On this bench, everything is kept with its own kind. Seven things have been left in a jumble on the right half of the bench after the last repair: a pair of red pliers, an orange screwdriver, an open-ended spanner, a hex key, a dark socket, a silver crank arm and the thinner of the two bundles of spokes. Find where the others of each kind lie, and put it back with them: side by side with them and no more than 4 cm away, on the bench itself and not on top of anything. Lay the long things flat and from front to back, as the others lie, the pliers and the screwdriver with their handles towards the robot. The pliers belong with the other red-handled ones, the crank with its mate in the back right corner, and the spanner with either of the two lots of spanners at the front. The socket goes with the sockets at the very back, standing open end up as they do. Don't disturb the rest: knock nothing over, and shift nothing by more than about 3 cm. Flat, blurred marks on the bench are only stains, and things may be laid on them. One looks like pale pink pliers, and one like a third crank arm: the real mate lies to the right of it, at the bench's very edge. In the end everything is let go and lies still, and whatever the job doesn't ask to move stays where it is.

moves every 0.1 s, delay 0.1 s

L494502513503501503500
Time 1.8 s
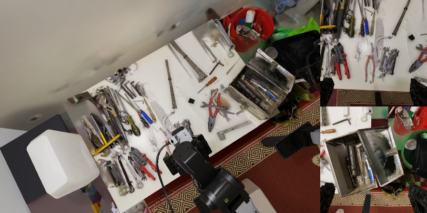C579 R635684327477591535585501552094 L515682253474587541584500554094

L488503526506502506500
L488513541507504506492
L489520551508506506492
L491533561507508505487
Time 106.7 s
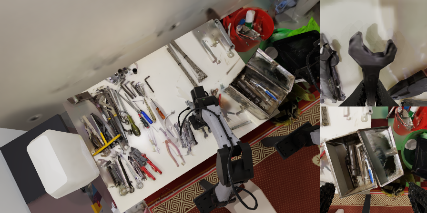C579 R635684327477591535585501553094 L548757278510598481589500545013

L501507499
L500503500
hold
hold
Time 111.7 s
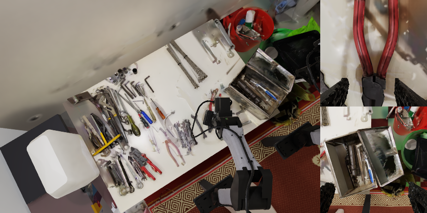C579 R635684327477591535585501553094 L562756287503598521598501479058

L501508494497500499500
L501502498
hold
hold
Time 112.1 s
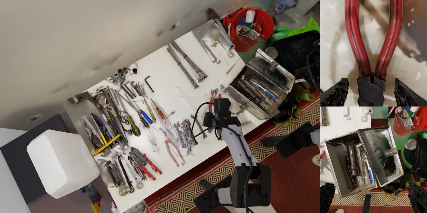C579 R635684327477591535585501553094 L563758286504598519598500479058

hold
L500500500500500500460
L500499500500500500460
L500500500500500500461
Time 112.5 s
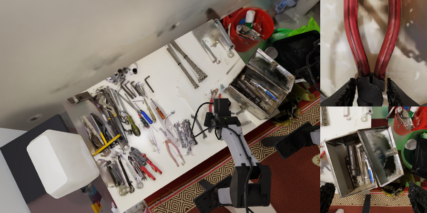C579 R635684327477591535585501553094 L563758286504598519598500479032

L499499500500500500470
L500500500500500500470
L500500500500500500470
L500477498501500500490
L499454497502500500490
L496435497504501501490
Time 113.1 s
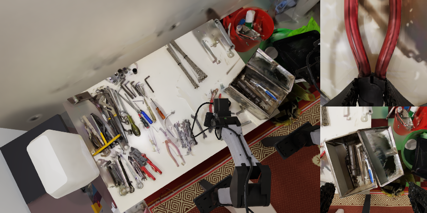C579 R635684327477591535585501553094 L563758284504598517598499479032

L493419502506502501490
L476428511505512500490
L459445513500521500490
L446467513496534500490
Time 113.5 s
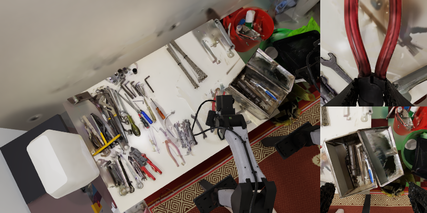C579 R635684327477591535585501553094 L557739286506598519596500471032

L445483513494546500490
L453490519498557501490
L459486526504563501490
L460485533508560501490
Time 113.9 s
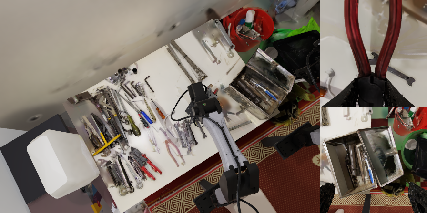C579 R635684327477591535585501553094 L538738294510599510575499434032

L458488538510556501490
L461503534509543501490
L465517527506531500490
L482526512502519498490
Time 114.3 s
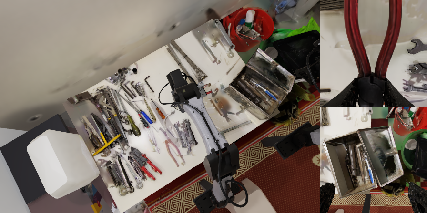C579 R635684327477591535585501553094 L524741307511598513538508408032

L494526506501511497490
L501520503501506496490
L503518503502503496490
L508527494497502494490
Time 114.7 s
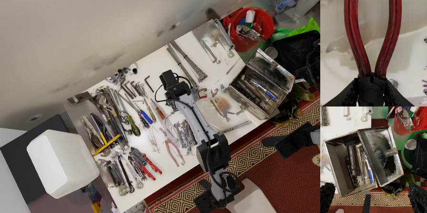C579 R635684327477591535585501553094 L522750308513599511530506405032

L513535484493501492490
L511526485494500493490
L508513491496500495490
L504501499500500497490
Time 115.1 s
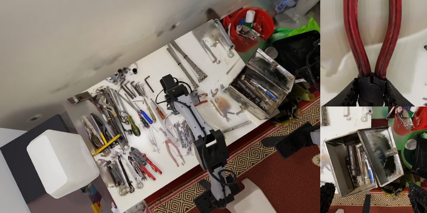C579 R635684327477591535585501553094 L525758304518598505529499404032

L503501499
L503501499
L503501499
L503501499
L503500498
L502500498
L502500498
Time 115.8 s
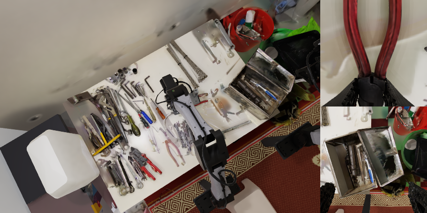C579 R635684327477591535585501553094 L525759304519598505529500404032

L501500498
L500500497
L500500497
L500500497
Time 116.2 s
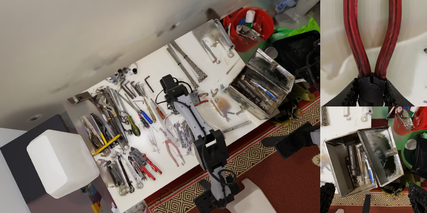C579 R635684327477591535585501553094 L525759305519598506529500404032

L500500497499499500514
L500500497499499500513
L500500497499499500512
L499500497
L499474496
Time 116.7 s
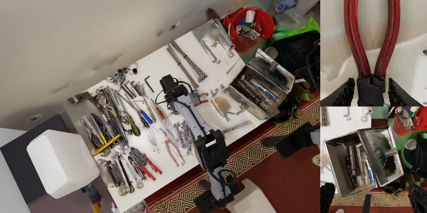C579 R635684327477591535585501553094 L526759304521598506529500404044

L499448495501498502500
L496437500502492504500
L493431507505486506500
L492442507501464507500
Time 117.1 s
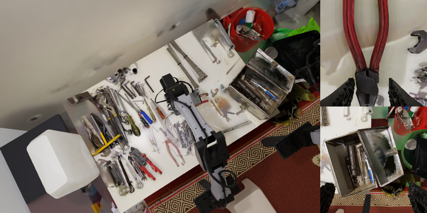C579 R635684327477591535585501553094 L526750303521598504532497405044

L493457503495444507500
L494469500491434507506
L494473502491432508506
L493472505494432510506
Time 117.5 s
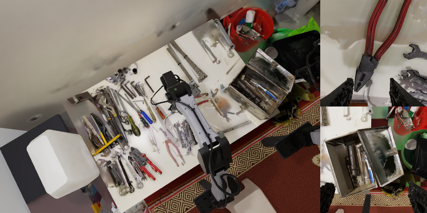C579 R635684327477591535585501553094 L524745302517598504576489436049

L495470507496433511500
L495469508498434512500
L494467508499434513500
L493466508501433514506
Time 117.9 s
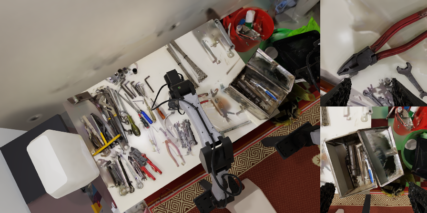C579 R635684327477591535585501553094 L525744301510599500599490493052

L492466508502433515505
L493466508503433515505
L493466509505433516500
L493468509506433516505
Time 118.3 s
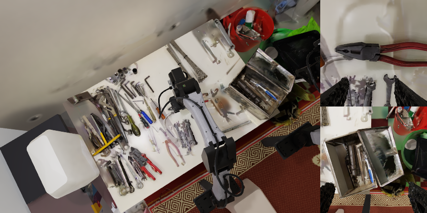C579 R635684327477591535585501553094 L525742300503600497585499553059

L493469509507433517500
L493469511510434517500
L493468513512434518500
L494475513511439518505
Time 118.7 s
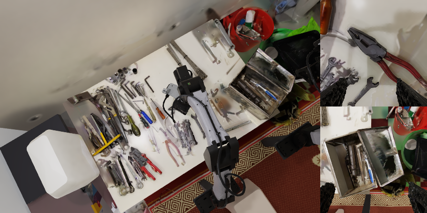C579 R635684327477591535585501553094 L526741299496600495538506592062

L495483513510442518505
L496490512508451517505
L496497511506458516500
L496499510505469514500
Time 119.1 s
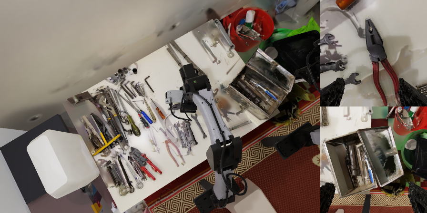C579 R635684327477591535585501553094 L529741300490599493490506599069

L496501509503477513500
L494501508502486511500
L493501508502492510500
L492498508502495509500
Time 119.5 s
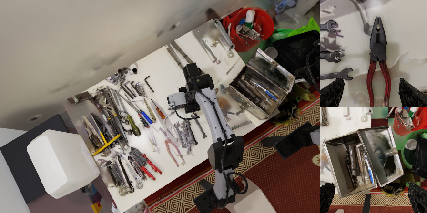C579 R635684327477591535585501553094 L530742300488599492473505596069

L492497508502497509500
L492497508502498509500
L492497508502499509500
L493497508502500508500
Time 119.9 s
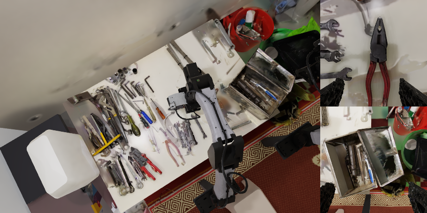C579 R635684327477591535585501553094 L530742300486599491470504595069

L494498508502500506500
L494498506502500504500
L496498504
L498498502
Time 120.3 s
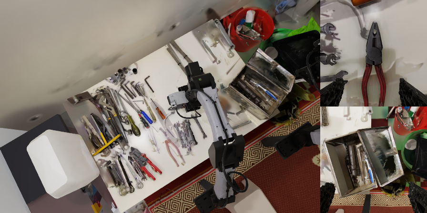C579 R635684327477591535585501553094 L528742302481598492470502595069

L499498501
hold
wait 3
L496506510505499501500
L492513520510499502500
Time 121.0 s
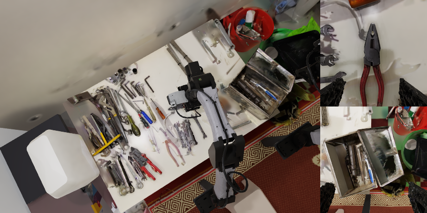C579 R635684327477591535585501553094 L528742303480598494470500595069

L492520517509498502500
L494528508505498501500
L495532499
L495532495499498500500
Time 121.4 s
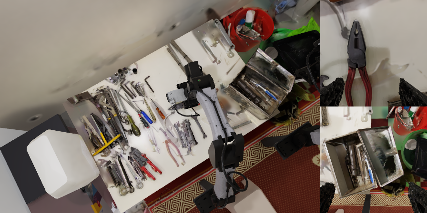C579 R635684327477591535585501553094 L527747308478598502470492595069

L495532493
L495531492497498499500
L497529483493498498500
L500527475490498497500
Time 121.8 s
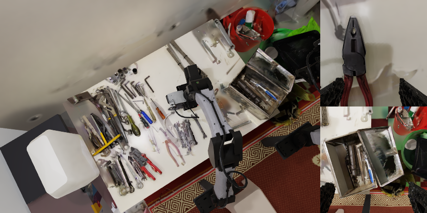C579 R635684327477591535585501553094 L527753307479598501470492595069

L500521476491499498500
L500515480492499498500
L499511485494499499500
L498510486495499499500
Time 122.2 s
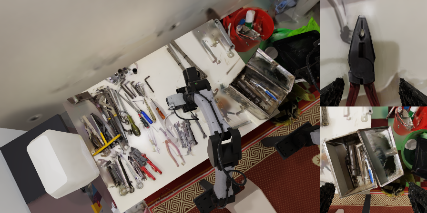C579 R635684327477591535585501553094 L527756305480598497470496595069

L498510486495499499500
L498510486495499499500
L498508488495499499500
L499506491497499499500
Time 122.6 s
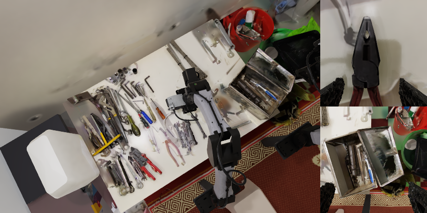C579 R635684327477591535585501553094 L527757303480598495469499595069

L500503494
L501501496
hold
hold
